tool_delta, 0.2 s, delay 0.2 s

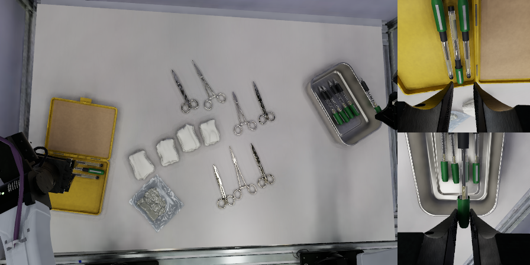R 606 717 133, -23 90 38, 86 1 51, 15. L -230 762 -20, -13 98 17, 22 -14 96, 24. Camera 850, 13 99 10, 99 -13 0

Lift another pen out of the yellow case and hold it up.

R482514518500496502485 L508485529509504496501
